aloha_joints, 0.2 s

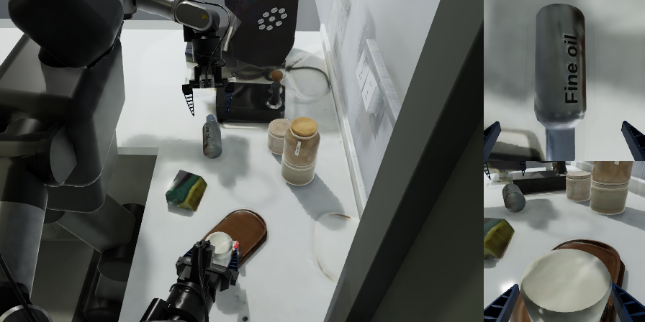R joints -10 -72 39 -92 17 -53 -33, 307 -169 72, 25 93 -26, 96 -26 -1, 78. L joints 14 83 7 -111 -70 -70 -13, 254 325 87, 5 -50 -87, -99 -11 1, 100. Camera 373 -691 912, -1 70 -72, 100 2 0
[0.240, 1.452, 0.122, -1.945, -1.225, -1.219, -0.226, 0.99, -0.169, -1.265, 0.673, -1.601, 0.298, -0.918, -0.585, 0.77]

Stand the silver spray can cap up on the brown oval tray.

[0.240, 1.452, 0.122, -1.945, -1.225, -1.219, -0.226, 0.99, -0.161, -1.276, 0.666, -1.604, 0.291, -0.926, -0.589, 0.78]
